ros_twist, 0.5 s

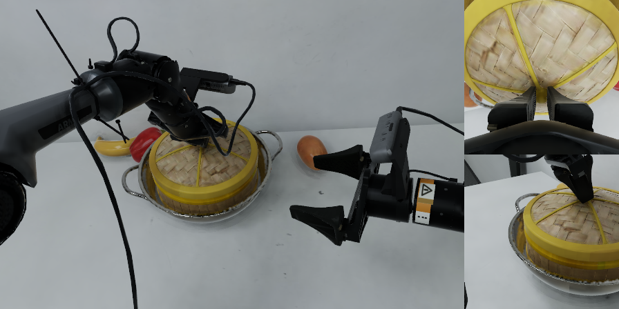R 315 -83 183, 43 87 -25, 89 -45 -1, 98. L 478 100 139, 43 -14 -89, 34 94 1, 13. Camera 9 7 551, 72 5 -70, 1 -100 -7

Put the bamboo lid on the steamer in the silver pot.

right_twist: {linear: {x: 0.000, y: 0.000, z: 0.000}, angular: {x: 0.00, y: 0.00, z: 0.00}}
right_gripper: {position: 0.098}
left_twist: {linear: {x: 0.001, y: -0.001, z: 0.001}, angular: {x: 0.00, y: 0.00, z: 0.00}}
left_gripper: {position: 0.034}
